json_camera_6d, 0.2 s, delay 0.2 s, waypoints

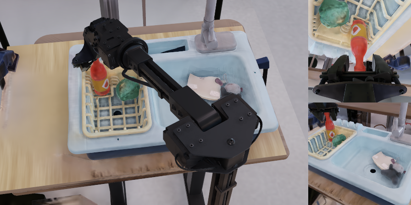R -112 -83 812, -25 17 95, -86 42 -30, 45. Camera 722, 0 -60 -80
{"arm": {"position": [-0.112, -0.083, 0.812], "rotation": [0.452, 0.891, -0.046, -0.857, 0.419, -0.299], "gripper": 0.045}}

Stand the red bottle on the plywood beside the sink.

{"arm": {"position": [-0.109, -0.083, 0.816], "rotation": [0.445, 0.894, -0.055, -0.864, 0.412, -0.289], "gripper": 0.044}}
